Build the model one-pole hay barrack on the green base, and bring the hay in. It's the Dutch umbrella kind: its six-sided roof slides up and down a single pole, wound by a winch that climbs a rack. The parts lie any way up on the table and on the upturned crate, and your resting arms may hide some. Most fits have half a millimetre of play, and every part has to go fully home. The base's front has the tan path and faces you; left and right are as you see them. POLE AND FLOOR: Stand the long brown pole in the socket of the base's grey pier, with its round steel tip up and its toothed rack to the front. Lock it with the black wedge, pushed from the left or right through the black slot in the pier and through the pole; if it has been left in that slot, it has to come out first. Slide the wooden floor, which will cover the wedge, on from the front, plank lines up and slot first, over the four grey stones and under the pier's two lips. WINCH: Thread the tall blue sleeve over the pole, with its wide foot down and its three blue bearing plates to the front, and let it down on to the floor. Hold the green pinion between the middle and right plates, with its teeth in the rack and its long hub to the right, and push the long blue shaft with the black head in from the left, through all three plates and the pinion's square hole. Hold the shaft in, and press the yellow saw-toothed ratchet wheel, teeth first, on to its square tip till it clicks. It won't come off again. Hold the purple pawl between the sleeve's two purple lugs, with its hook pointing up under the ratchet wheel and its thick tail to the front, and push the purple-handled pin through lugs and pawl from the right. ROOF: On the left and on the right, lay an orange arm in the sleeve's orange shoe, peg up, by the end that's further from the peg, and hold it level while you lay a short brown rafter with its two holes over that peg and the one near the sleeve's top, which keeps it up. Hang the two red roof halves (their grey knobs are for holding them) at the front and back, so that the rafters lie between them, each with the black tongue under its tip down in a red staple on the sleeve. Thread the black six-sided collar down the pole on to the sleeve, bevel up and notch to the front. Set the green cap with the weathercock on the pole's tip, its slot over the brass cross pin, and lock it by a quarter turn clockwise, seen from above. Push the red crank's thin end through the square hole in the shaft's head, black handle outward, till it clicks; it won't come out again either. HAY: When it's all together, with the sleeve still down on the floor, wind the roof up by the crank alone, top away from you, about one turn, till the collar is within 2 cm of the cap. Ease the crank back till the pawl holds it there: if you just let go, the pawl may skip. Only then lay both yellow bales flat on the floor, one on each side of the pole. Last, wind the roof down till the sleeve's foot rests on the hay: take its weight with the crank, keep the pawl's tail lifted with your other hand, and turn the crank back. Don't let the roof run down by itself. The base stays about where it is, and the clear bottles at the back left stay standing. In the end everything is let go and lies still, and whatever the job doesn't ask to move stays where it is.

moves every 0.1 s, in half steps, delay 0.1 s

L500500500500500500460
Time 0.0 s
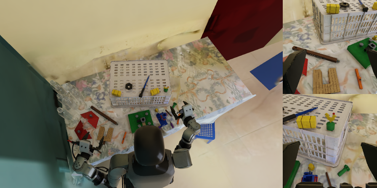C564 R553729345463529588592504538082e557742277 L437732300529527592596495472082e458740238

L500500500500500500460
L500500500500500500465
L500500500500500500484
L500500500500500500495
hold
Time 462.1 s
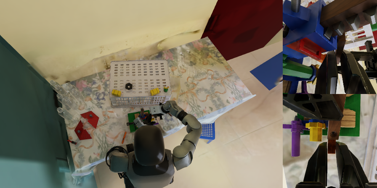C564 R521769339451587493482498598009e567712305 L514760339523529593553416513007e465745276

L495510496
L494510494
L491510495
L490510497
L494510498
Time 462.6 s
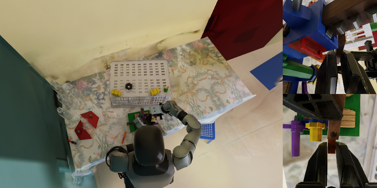C564 R521769339451587493482498598009e567712305 L514761339523528593553416512007e465745276

L494512498
L494510498
L492510498
L493512496
L495512496
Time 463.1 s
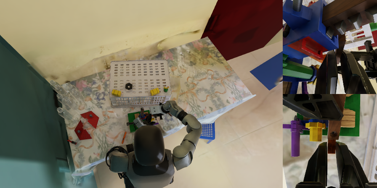C564 R521769339451587493482498598009e567712305 L514761339524528593552416512007e465745276

L495510496
L492512498
L492512498
L495512496
L495510496
L492510498
L492512498
L495510496
L495512496
R500502500 L495510496
R500502500499500502492 L493508496
R500504500499500504492 L492508498
R500504500500500506492 L495506496
L495508496
L495508496
R502504501 L493508496
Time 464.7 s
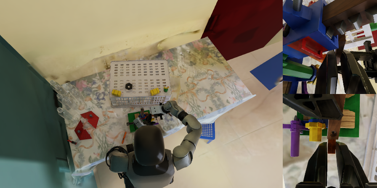C564 R521769339449586493482497598009e568712305 L514761339524528593552416512007e465745276

R502504501 L490508497
L490510497
L492512498
L492514498
L490516497
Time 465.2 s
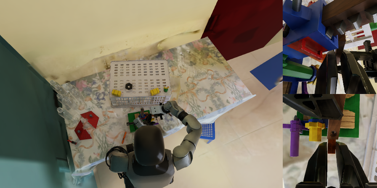C564 R521769339449586493481497598009e568712305 L514761339524527593552415511007e464745276

L490516497
L489514496
L489514496
L489514495
L489514496
L490514497
L490514497
L489514496
L489514496
L490514497
L490514497
L489514496
L489514496
L489514496
L490514497
L491512495
L492508498495496503495
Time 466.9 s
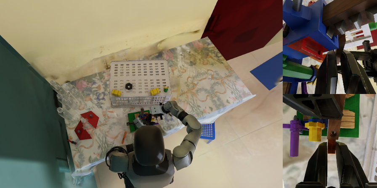C564 R521769339449586493482497598009e568712305 L514761339525527593552415510007e464745276

L494504498495496503514
L494502498
L496502499
L500494500502500501491
L500496500502500501491
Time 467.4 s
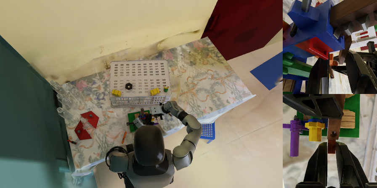C564 R521769339449586493482497598009e568712305 L513761339523530593553416514016e464745276

L499498497502500501495
L497502497
L494504498
L494506498
L494508498
L494510498
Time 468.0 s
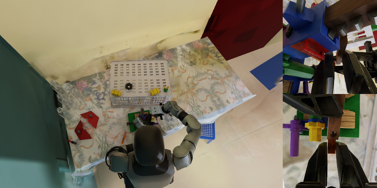C564 R521769339449586493482497598009e568712305 L514761339523528593553416512012e464745276

L494512498
L492512498
L492512498
L492514498
L492514498
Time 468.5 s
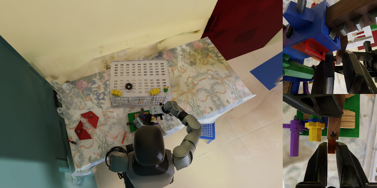C564 R521769339449586493482497598009e568712305 L514761339524527593552415511012e464745275

L492514498
L492514498
L492514498
L492514498
L492512498
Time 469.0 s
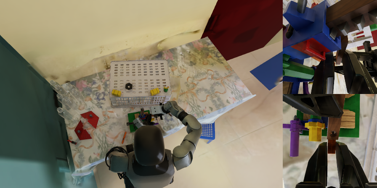C564 R521769339449586493482497598009e568712305 L514761339524526593552415510012e464745275

L494510498
L495510496
L495510496
L494510498
L494510498
L494510498
L495510496
L495510496
L494510498
L494510498
R500500500 L492510498
R500498500499500497492 L492510498
R500498500499500496492 L493512496
R498496499 L490514497
R498496499501500496492 L490514497
R498496499502500494492 L490512497
R498494499 L490514497
R498494499 L490514497
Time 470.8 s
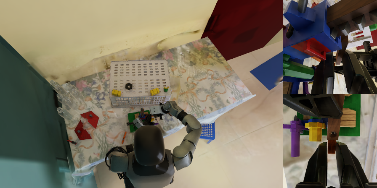C564 R521769339452587493484499599009e567712305 L514761339525526593551415510012e464745275

R497494501503496497492 L490514497
R497492501 L490514497
R496492501 L490512497
R496492501 L490512497
R496494501 L490512497
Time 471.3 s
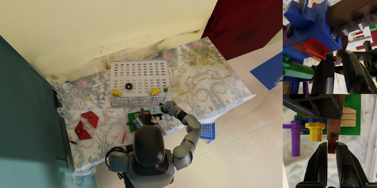C564 R521769339453588493484499599009e567712305 L514761339525526593551415510012e464745275

R496494501 L490514497
R496492501 L490514497495498503500
R496492501 L490514497495498503500
R496492501 L490512497
R496494501 L490514497495496503500
R496492501 L490514497495496503500
R496492501 L490512499495496503500
R496492501 L490512499495498503500
R496492501 L490512497495498503500
R496492501 L490514497495498503500
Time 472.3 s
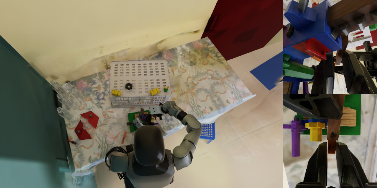C564 R521769339453588493484499599009e567712305 L514761339525525593551415509012e464745275

R496492501 L490514497495496503500
R496494501 L490514497495496503500
R496494499 L490512497495496503500
R498494499 L492512498495498503500
R498496499 L492512498495498503500
